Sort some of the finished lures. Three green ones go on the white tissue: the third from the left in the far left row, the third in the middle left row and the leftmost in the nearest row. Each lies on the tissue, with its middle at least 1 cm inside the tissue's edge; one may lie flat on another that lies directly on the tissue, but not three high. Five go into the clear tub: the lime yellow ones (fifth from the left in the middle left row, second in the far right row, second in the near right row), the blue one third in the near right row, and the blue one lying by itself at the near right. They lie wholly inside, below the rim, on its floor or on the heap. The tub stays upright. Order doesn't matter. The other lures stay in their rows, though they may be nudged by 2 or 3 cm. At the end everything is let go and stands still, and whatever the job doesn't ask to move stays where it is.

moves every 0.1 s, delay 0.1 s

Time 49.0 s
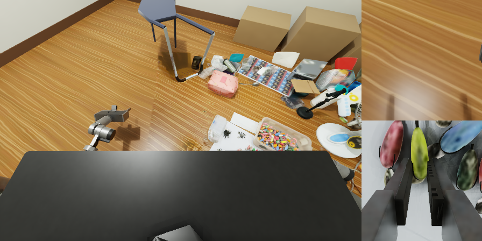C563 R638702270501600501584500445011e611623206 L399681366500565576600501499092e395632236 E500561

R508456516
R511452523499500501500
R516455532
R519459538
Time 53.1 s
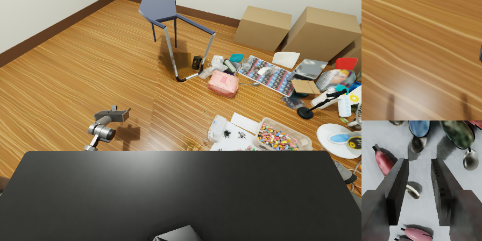C563 R638704269500600500512500401017e597628213 L399681366500565576600501499092e395632236 E500561

hold
hold
R501503501
R501506501500499500500
R501508501500498500500
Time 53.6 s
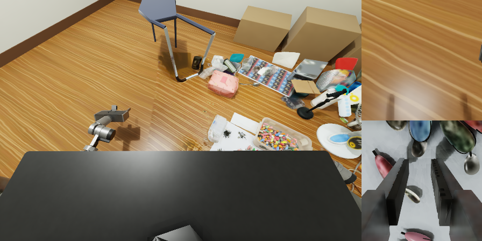C563 R639705269500600500512500401017e597628213 L399681366500565576600501499092e395632236 E500561

R502509500500497500500
R505505501
R508501501
R509500502
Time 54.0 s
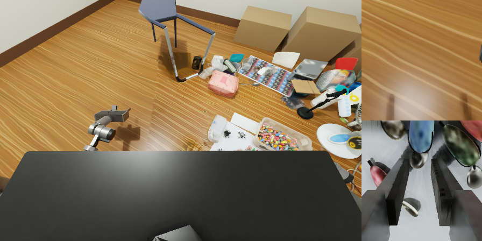C563 R640707269500600500515500401017e598628214 L399681366500565576600501499092e395632236 E500561

R509500502
R509500501
R508500501
R504502501
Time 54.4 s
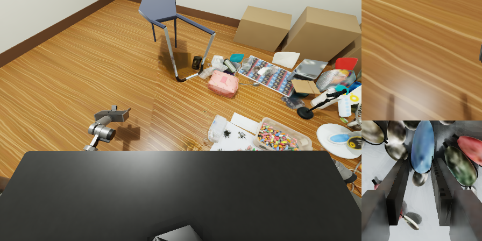C563 R644707270500600500515500401017e601628215 L399681366500565576600501499092e395632236 E500561

R501503501
hold
hold
hold
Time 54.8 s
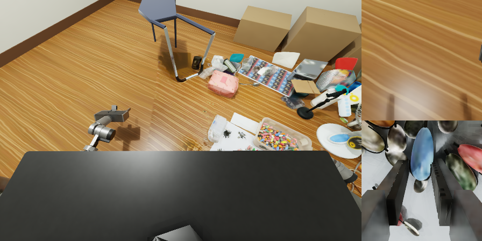C563 R645708270500600500515500401017e601628215 L399681366500565576600501499092e395632236 E500561

hold
R500500500500500500491
R500499500500500500491
hold
hold
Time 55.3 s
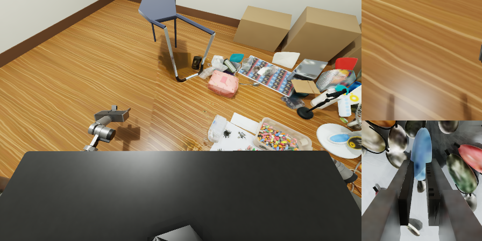C563 R645708270500600500515500401008e601628215 L399681366500565576600501499092e395632236 E500561

hold
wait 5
R500500500500500500495
R500500500500500500495
hold
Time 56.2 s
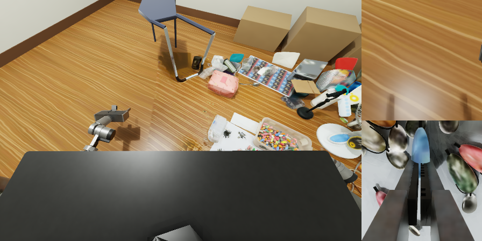C563 R645708270500600500515500401002e601628215 L399681366500565576600501499092e395632236 E500561

hold
hold
R500500500500500500509
hold
hold
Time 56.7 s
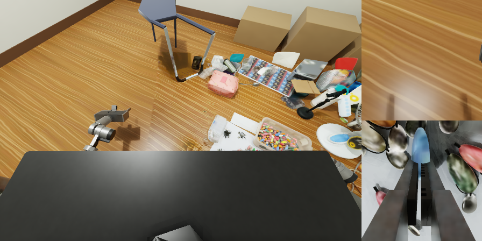C563 R645708270500600500515500401003e601628215 L399681366500565576600501499092e395632236 E500561

hold
R500501500500500500515
R500501500500500500515
R500500500500500500508
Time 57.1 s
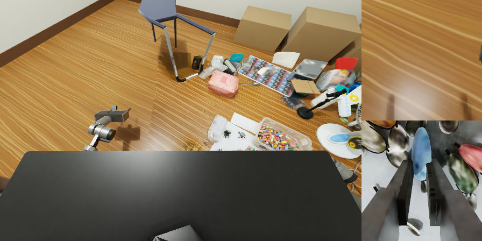C563 R645708270500600500515500401017e601628215 L399681366500565576600501499092e395632236 E500561

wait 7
R500501499
R500501498
hold
hold
hold
hold
R500500500500500500491
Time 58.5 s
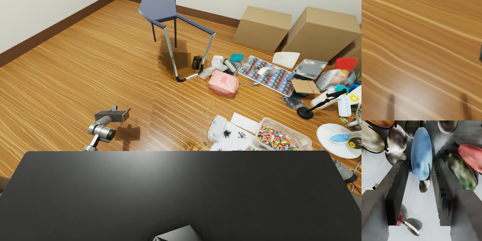C563 R645708270500600500515500401017e601628215 L399681366500565576600501499092e395632236 E500561

R500500500500500500491
R500501500
hold
hold
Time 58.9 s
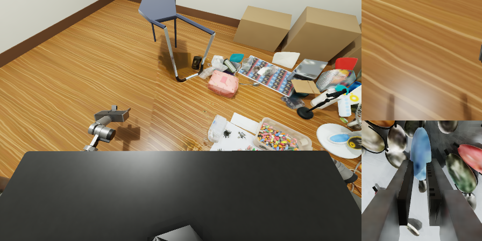C563 R645708270500600500515500401009e601628215 L399681366500565576600501499092e395632236 E500561

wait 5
R500500500500500500495
R500500500500500500495
hold
hold
